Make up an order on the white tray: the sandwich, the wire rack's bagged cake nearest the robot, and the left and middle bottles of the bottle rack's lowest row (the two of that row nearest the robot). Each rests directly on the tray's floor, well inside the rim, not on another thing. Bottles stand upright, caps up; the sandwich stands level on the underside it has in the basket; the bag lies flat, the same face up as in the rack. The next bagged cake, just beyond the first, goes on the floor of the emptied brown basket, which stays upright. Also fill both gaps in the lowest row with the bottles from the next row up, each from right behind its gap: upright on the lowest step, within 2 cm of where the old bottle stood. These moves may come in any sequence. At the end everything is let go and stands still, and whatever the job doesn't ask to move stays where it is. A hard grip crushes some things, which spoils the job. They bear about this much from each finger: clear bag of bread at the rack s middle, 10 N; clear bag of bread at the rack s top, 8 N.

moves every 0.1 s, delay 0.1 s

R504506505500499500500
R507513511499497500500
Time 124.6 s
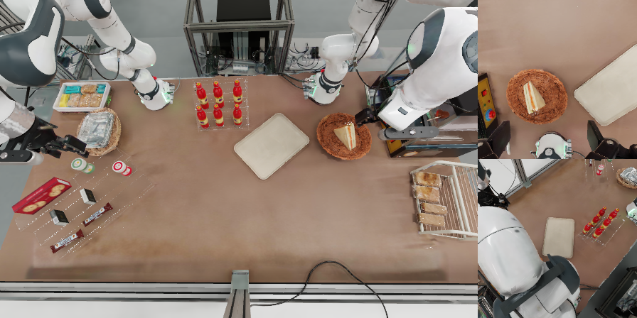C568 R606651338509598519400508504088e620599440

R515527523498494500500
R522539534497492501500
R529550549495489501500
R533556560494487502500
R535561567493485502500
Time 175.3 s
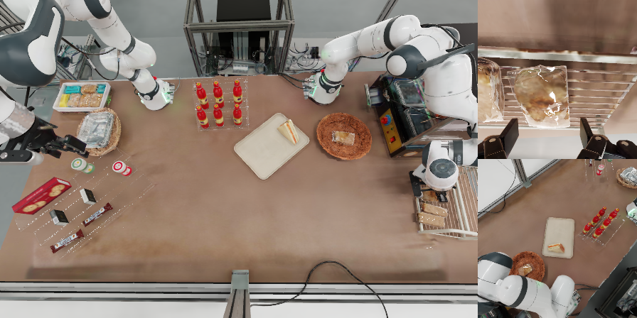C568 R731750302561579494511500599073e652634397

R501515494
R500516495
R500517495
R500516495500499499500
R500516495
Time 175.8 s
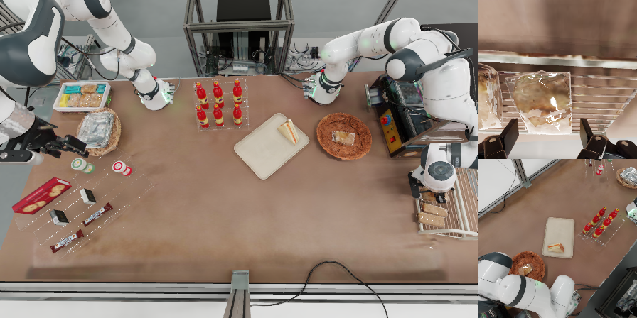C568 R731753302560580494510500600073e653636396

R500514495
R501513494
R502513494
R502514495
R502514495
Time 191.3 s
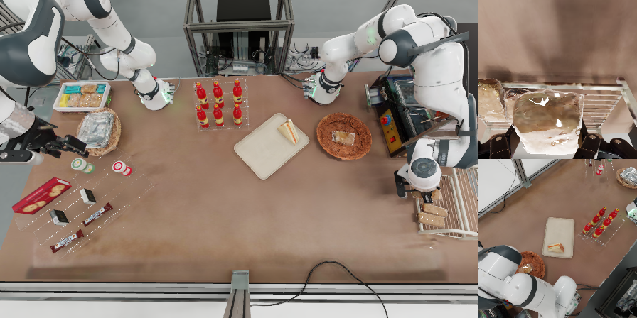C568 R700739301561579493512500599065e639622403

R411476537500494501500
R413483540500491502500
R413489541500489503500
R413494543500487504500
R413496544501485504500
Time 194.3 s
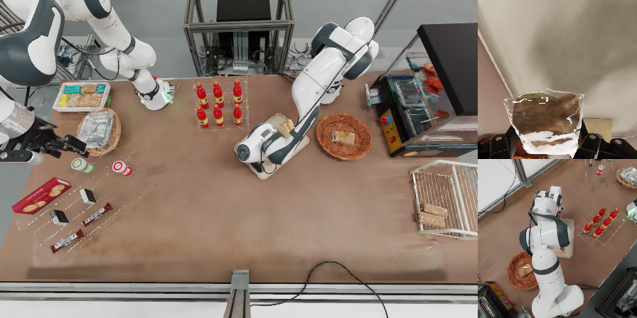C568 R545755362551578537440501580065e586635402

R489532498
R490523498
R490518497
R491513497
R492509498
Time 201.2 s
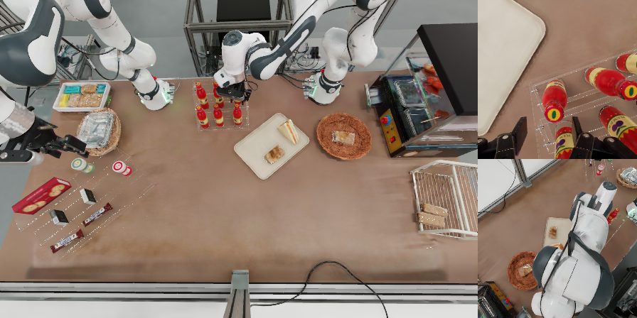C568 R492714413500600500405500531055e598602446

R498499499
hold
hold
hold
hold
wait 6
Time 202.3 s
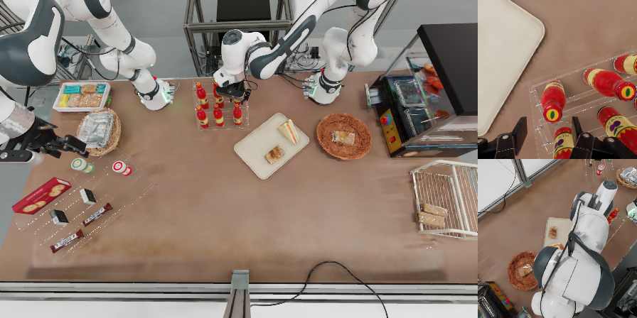C568 R492713413500600500405500531055e598602446

hold
hold
hold
hold
R499506501
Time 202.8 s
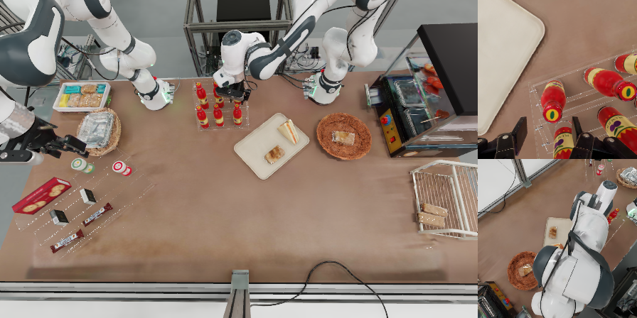C568 R492714413501600501405500531055e597602446

R498512502
R498519502
R498525500
R498524498
R498522496497500502500
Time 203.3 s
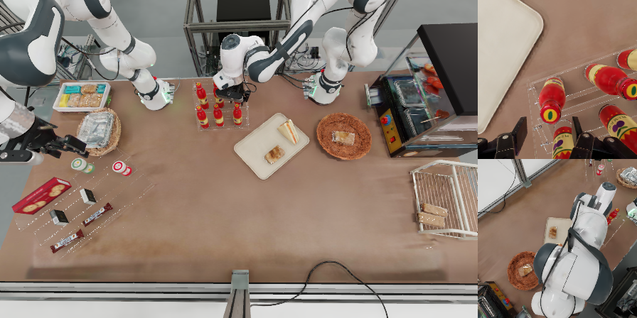C568 R491719414502600504405501531055e595603444

R500518495496500502500
R501516495495500501500
R503511494495500501500
R503507494495500501500
R503505494495500502500
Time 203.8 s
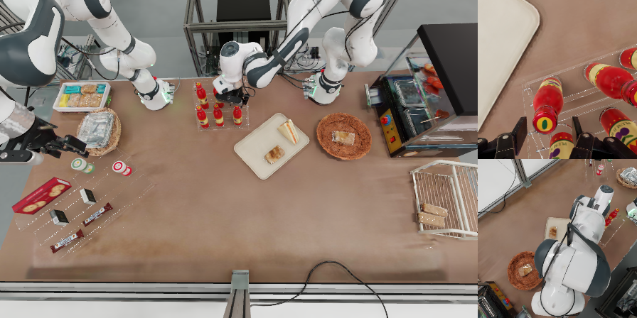C568 R491723415502600505405500530055e593605441

R503503493495500502500
R503503494495501502500
R503503494495501501500
R504503495495500501460
R504501497497500501460
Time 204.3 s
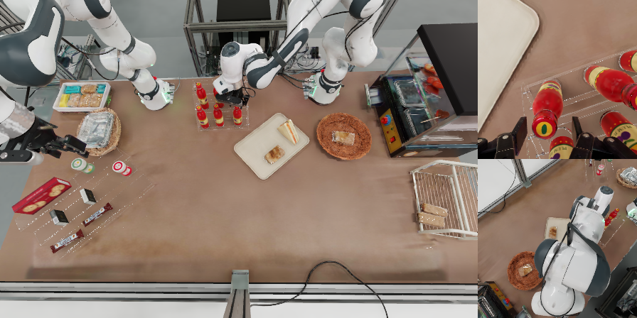C568 R490725413501600502405500531055e593605441

R503498499498500500460
R504496499499500500460
R503495499499500500470
R502495499499500500470
R501488499499500500470
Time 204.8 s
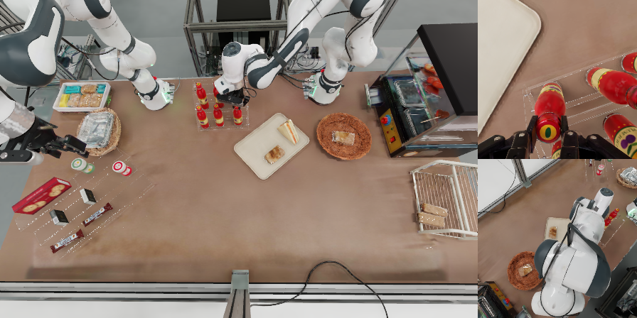C568 R491725413501600501405500531030e594604442

R500481499
R500471499
R501462500
R501462501
R499465502
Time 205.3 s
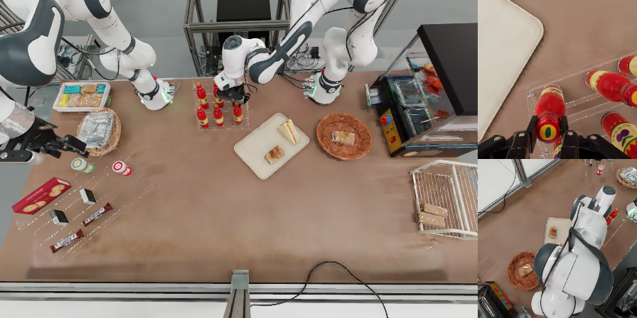C568 R492717412500600497405501531030e597602445

R497476504504500500490
R497487505505500499490
R496495506506500499490
R496498506506501499490
R495499506506501499490
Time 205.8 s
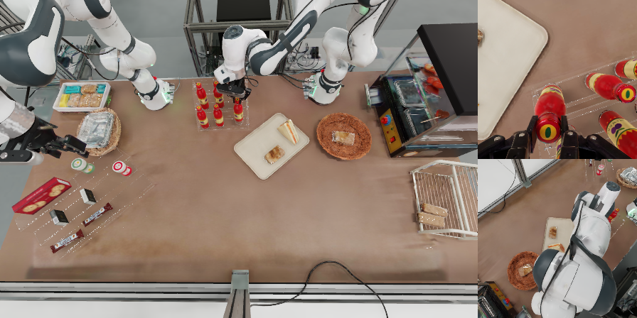C568 R493712412500600495405501530030e599601448

R495499506506501499490
R494499505505501500490
R494499502504501500490
R495501501503501500490
R496503500
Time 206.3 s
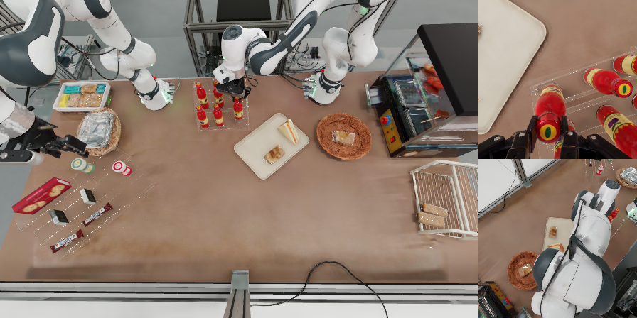C568 R492710413500600499405500530030e599601448

R497503500
R499502501
hold
hold
R502498500
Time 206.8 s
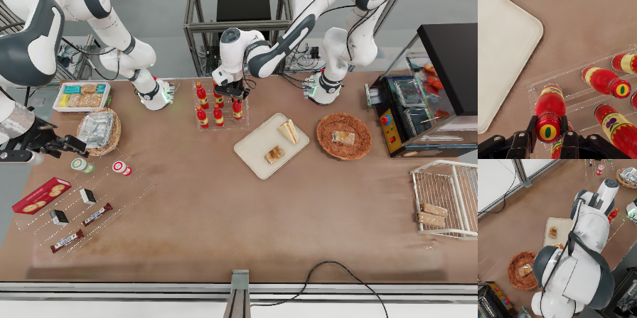C568 R491711413500600501405500531030e598602446

R502498499
R502498499
R502498499
R502498499
R502498499
R502498500
R502498500
R502499500
R502500500
R502501500
R502501500
R503501491
R504500483
R515500466
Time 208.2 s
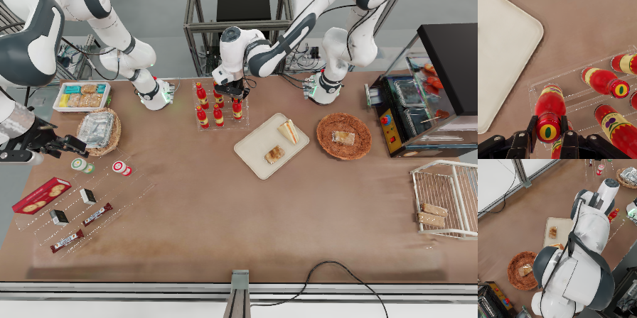C568 R491711412500600501405500531030e599602446

R525499453499500501490
R547499452
R566500459498500501490
R577501470
R580500479497501502490
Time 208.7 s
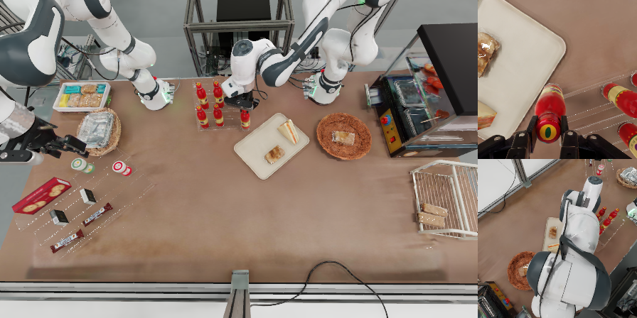C568 R507711395502600501405501530030e604600448

R571503485496501503490
R561507488496500503490
R540519493496500503490
R523530496497500503490
R507532498498501503490
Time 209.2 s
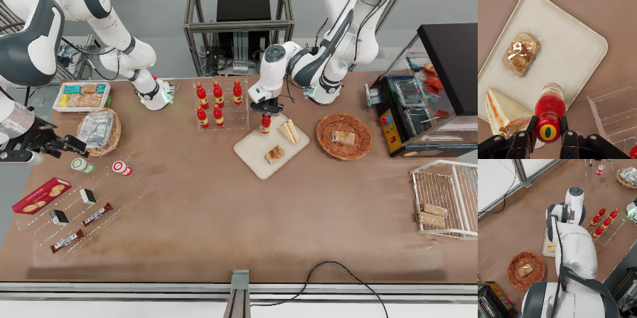C568 R530714390501600498405501530030e613597458

R499530499499501503490
R495525498
R492522497
R491516496
R491512496
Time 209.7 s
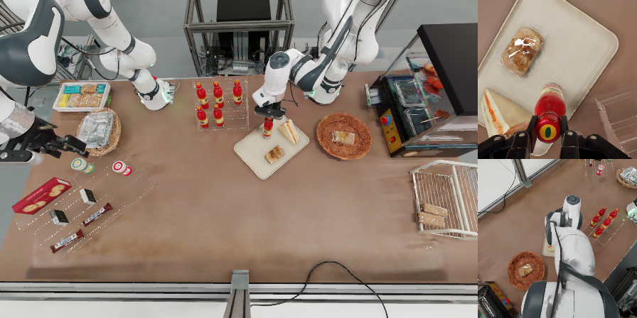C568 R532722391500600498405500530030e613597458

R492509496
R492507496
R492506496
R494506497
R496505498500501500526
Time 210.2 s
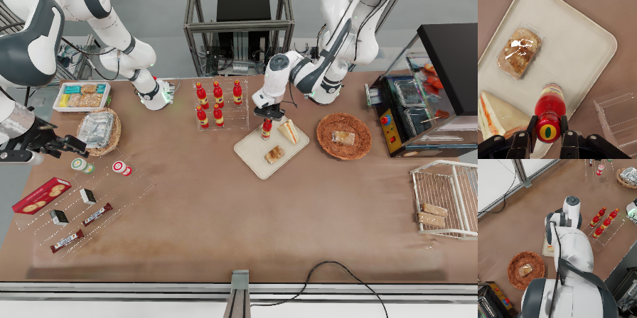C568 R530723390498600498405499530030e612597456

R498503498500501500526
R498500498500501500526
R499498498500501500520
R500498499500500499507
hold
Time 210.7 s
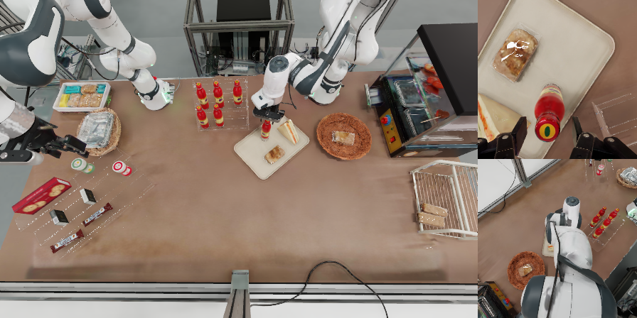C568 R529724390498600498405498531056e611597455

hold
hold
hold
hold
hold
R501490500
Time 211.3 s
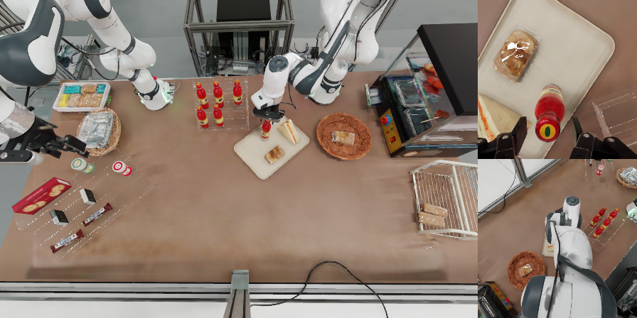C568 R529724390498600498405499532056e611597455

R500480500
R496461503
R493445506
R476442521
R460445537500499501500
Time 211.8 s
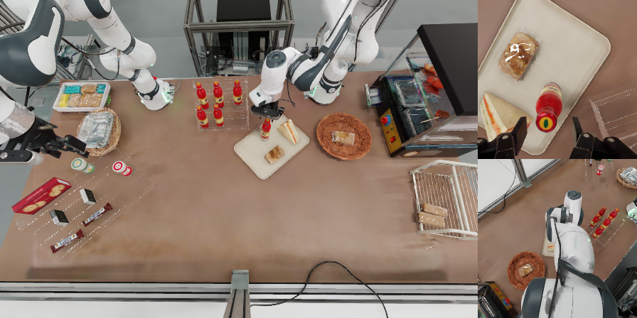C568 R527713389501600498405501532056e612597457

R443454553
R432462562
R431468563503499501500
R432473560504499500500
R443482557504499500500
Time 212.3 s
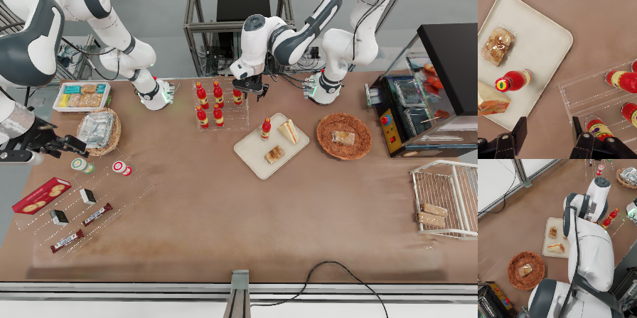C568 R506696410500600497405501531056e611597461

R452489555504499500500
R466498554503499500500
R477502554
R487503545
R493503536
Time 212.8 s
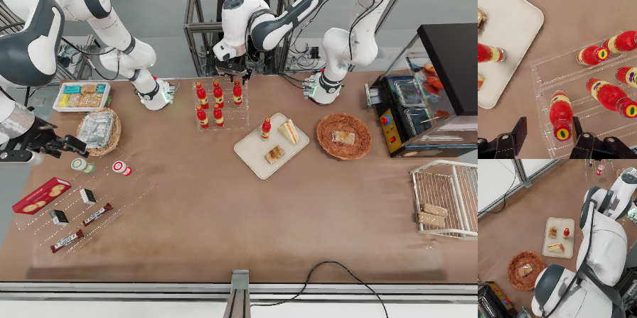C568 R493694430500600500405500531056e606598458

R497501522
R499501512
R500501506
R501501505
R501501505
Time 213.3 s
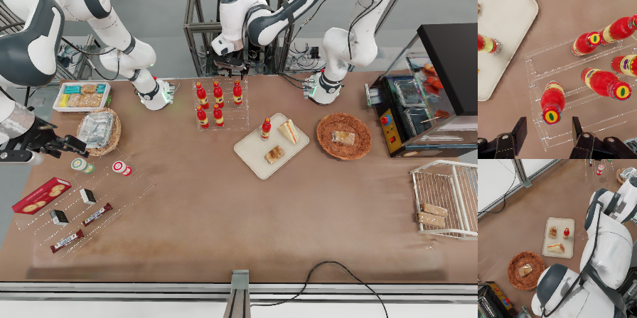C568 R492694434500600500405500531056e606598459

R501501505
R501501504
R501501503
R501501501
hold
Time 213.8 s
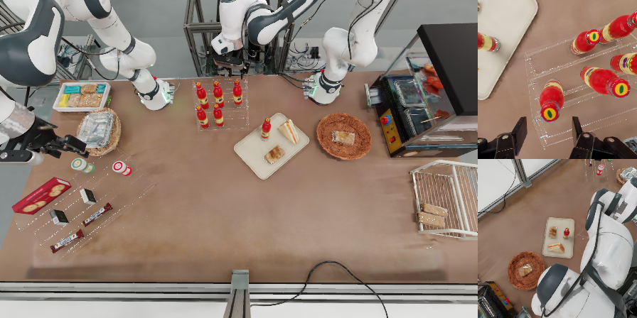C568 R492694436500600500405500531056e606598459

hold
hold
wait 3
R500506501
R500512501
R500520501
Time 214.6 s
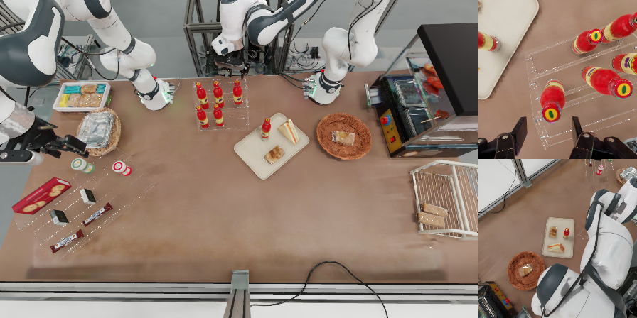C568 R493695436501600500405501530056e606598459

R498525501
R496525500
R495522500
R494519499
R493516499
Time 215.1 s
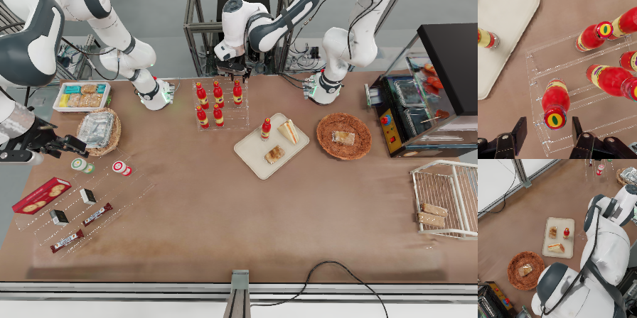C568 R494703436501600501405501530056e605598459

R493511498
R493507498
R493504497
R493503497
R493503497
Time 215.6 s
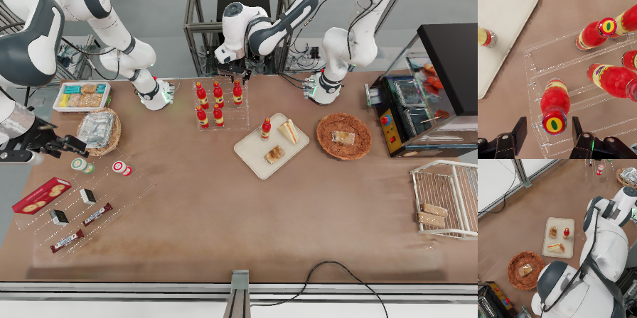C568 R494705436501600501405501530056e604599458

R494503498
R496503499499501500460
R497502500500501500460
R498500500500500500460
R499498500500500500460
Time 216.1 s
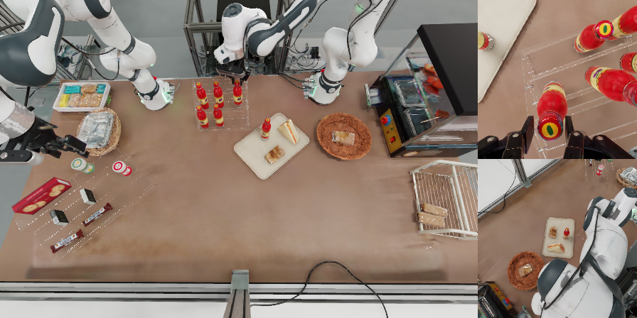C568 R493706436500600500405500531030e604599457

R499497499500500500470
R499497499500500500470
R499490499500500500470
R499483499
R500470499
R501460499
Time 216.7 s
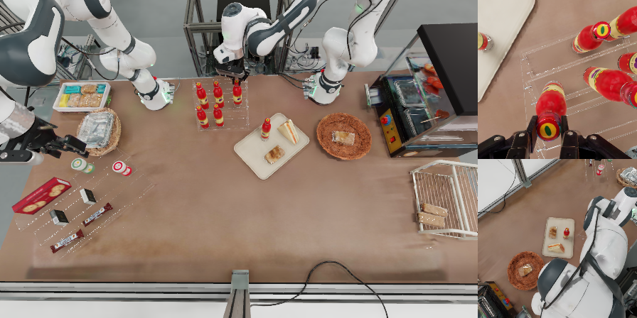C568 R491704436500600500405500531030e604599457

R504458500
R506461500
R508471501
R509480502
R509487502
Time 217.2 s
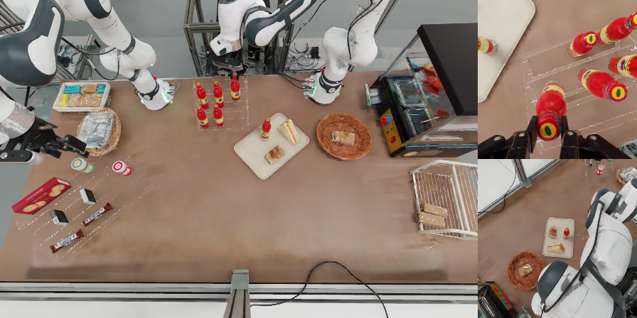C568 R490695435500600498405500531030e605598458

R509490502
R507491502
R505493502
R503495501
R502498501
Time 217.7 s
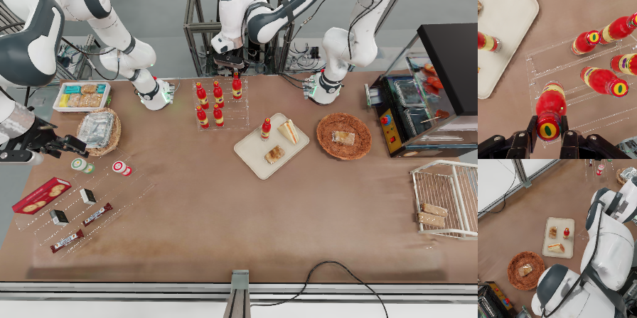C568 R492692436500600500405500530030e606598460

hold
R500503500
R500503499
R500503499
R500503500
R500503500
R500503500
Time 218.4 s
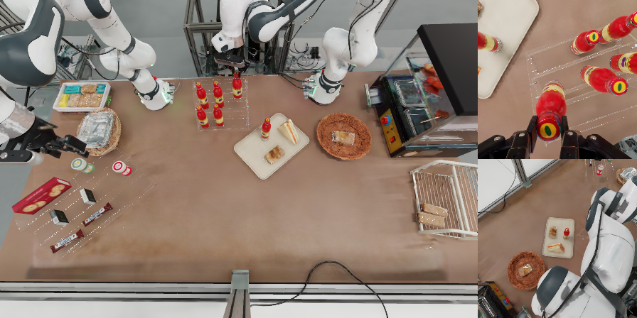C568 R493692436500600500405500531030e607598460

R499502500
R498501500
R498501500
R498501500
R498501500
R498500500
R498500500
R498500500
R498500500
R498501500
hold
R498501491
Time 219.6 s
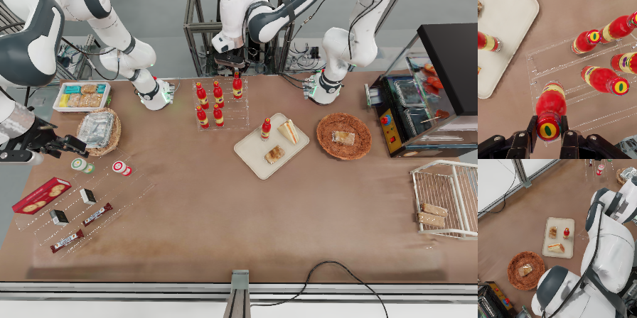C568 R493692436500600500405500531029e607598460

R498501483
R498501464
R497500448500500499490
R495506444
R493512445
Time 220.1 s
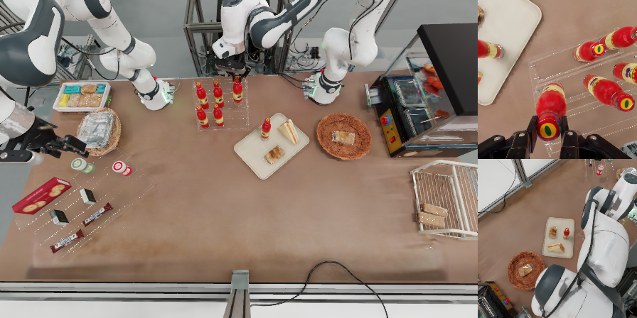C568 R493693425500600501405499530029e605599457

R493529462
R493543478
R494545490
R497544496498501498490
R499534498497501498490
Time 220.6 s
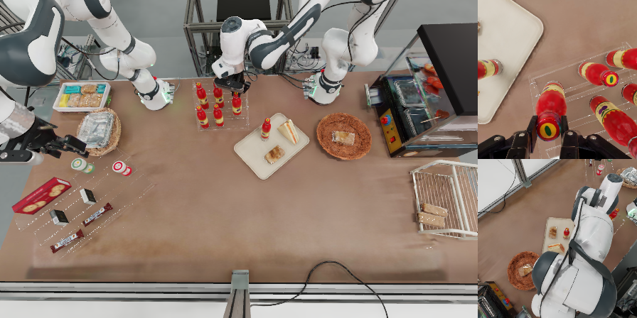C568 R491707415500600503405499531029e600601448

R500526499497500498490
R500520499496499498490
R500518499496499498490
R500519499496499499490
R500520499496499499490
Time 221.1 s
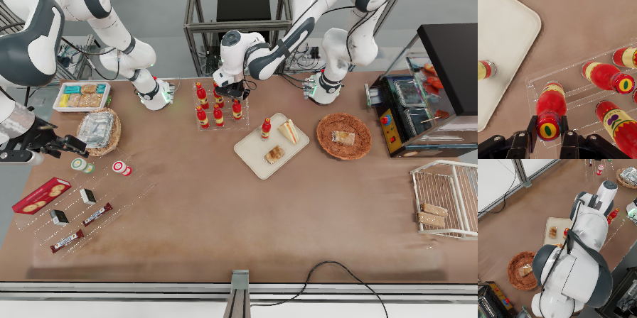C568 R491715415501600503405500532029e597602444

R501520499496499499490
R501520499496499499490
R500518499497499499490
R500517498497498499490
R500512498497498498490
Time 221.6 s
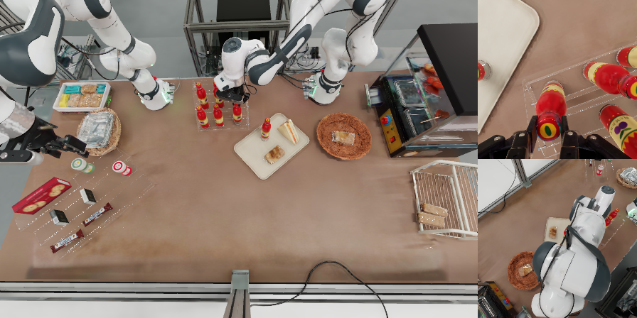C568 R491722415500600503405499532029e595603442

R500507498496499498490
R500503498496499499490
R499501498496499499490
R500500498496499499490
R500500498496499499490
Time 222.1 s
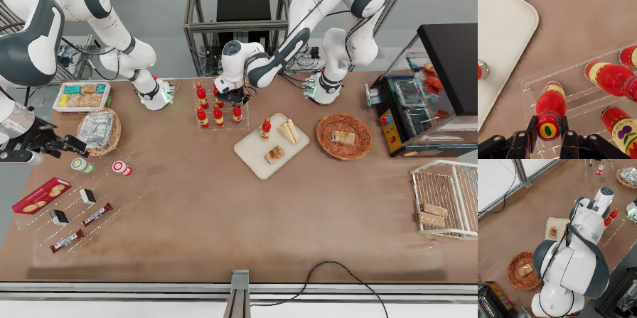C568 R491724415501600503405500532029e594604441

R500500499497499499527
R500500499498499499527
R500500499499499500527
R501499498500500500520
R501499498500500500507
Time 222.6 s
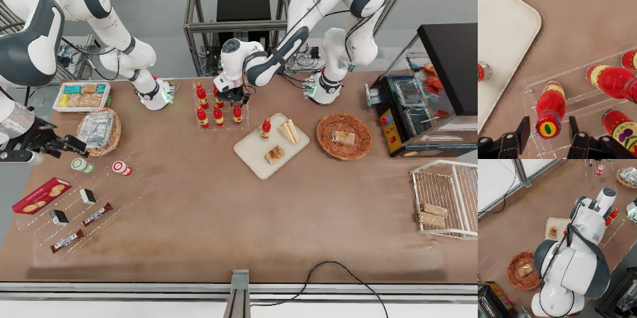C568 R491724415501600500405501531056e594604442

hold
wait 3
R500491500
R500483500
R498469500
R497458502
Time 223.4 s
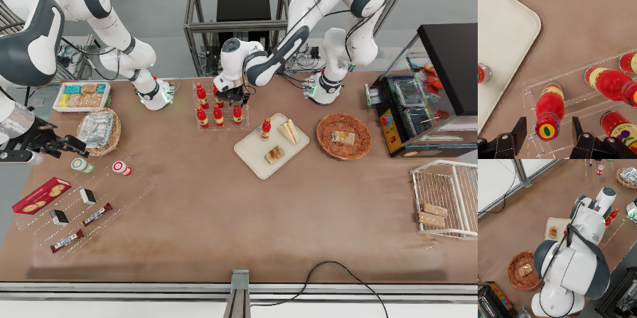C568 R490721414500600499405501530056e595604442

R484461503
R471470505
R457487506504501500500
R446502504504500499500
R443513502504500498500
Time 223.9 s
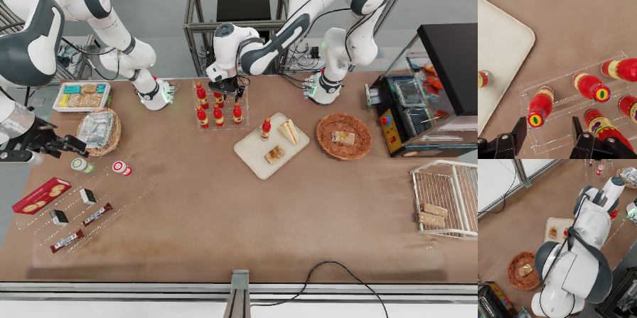C568 R481709414499600496405500531056e592605442

R444518500505499498500
R453518499505499498500
R464514498504499498500
R478508498503499498500
R488504499502499498500
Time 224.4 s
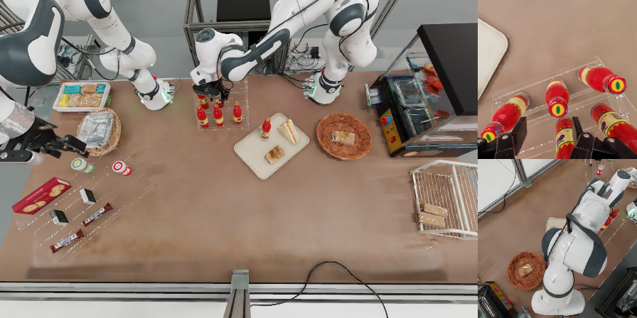C568 R465713414498600499405499532056e582613434

R495501500
hold
R500501502
R500502502
R499503502
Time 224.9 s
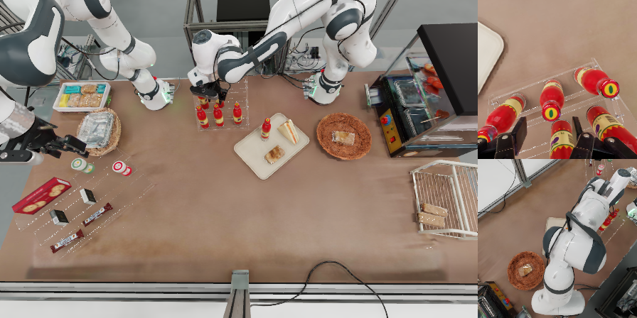C568 R465713413499600500405499531056e580615433

R498503501
R498503500
R499502499
hold
hold
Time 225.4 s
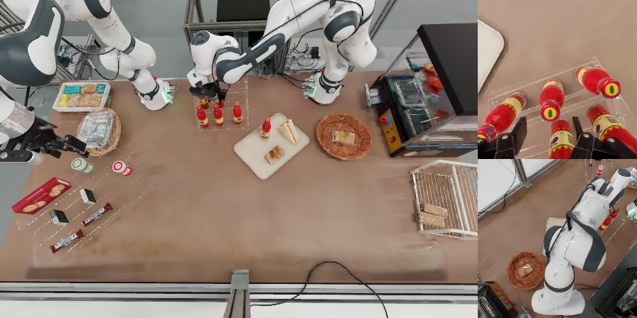C568 R464714414500600501405500531056e579616432

hold
hold
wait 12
R501506501
R501513501
R501521501
